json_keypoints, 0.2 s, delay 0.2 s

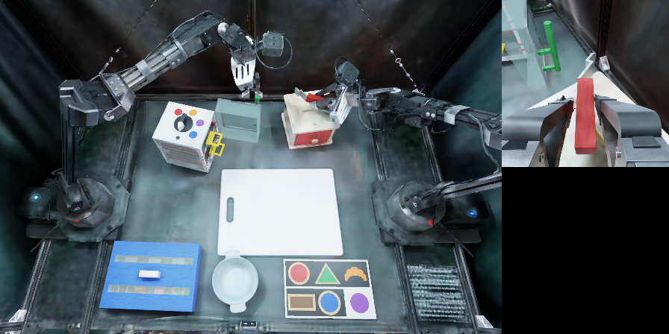R 294 -190 172, 38 78 -50, 90 -44 0, 15. L 308 -17 225, 2 -43 -90, 100 4 1, 17. Camera -255 -14 878, 42 1 -91, 1 -100 -1
{"right": {"points": [249.3, -283.8, 232.2, 278.4, -182.6, 172.1, 310.2, -198.0, 172.0]}, "left": {"points": [305.0, 34.6, 333.4, 326.4, -16.2, 225.2, 289.4, -17.8, 224.9]}}

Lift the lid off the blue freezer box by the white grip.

{"right": {"points": [249.4, -284.0, 232.5, 285.3, -186.0, 172.3, 303.6, -194.9, 172.2]}, "left": {"points": [281.9, 26.2, 330.4, 312.2, -22.1, 220.5, 251.8, -24.4, 221.5]}}
